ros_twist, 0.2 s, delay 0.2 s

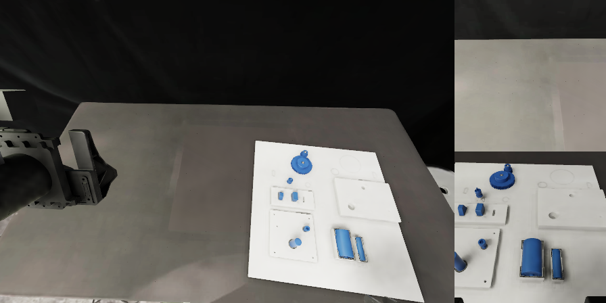R 161 -258 109, 81 -6 -58, -8 -100 0, 30. L 344 243 236, 78 -3 -62, -3 -100 1, 74. Camera 212 8 533, 52 1 -85, 1 -100 0

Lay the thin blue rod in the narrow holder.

finished: true
